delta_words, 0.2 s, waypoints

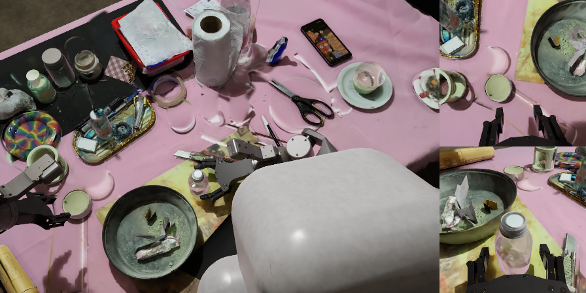R -45 992 362, -93 31 -18, -20 -1 98, 72. L -349 880 261, 31 89 33, 72 1 -69, 45. Camera 1034, 0 91 42, 100 0 0

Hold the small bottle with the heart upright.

R left 12 down 4 near 3 tipaway 0 L right 0 tipaway 0 open 1
